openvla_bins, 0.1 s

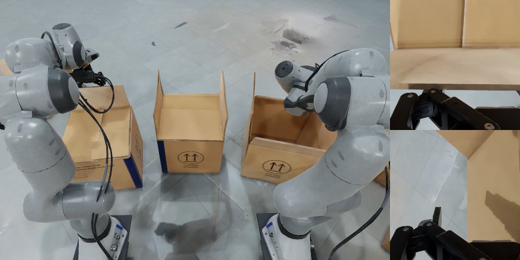R 516 -169 1156, 54 17 82, -19 98 -8, 88. L -503 -193 1163, 0 58 81, -99 10 -8, 88. Camera 1214, 0 -64 -77

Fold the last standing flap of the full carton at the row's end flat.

129 115 131 123 123 129 255 129 139 125 127 128 128 255
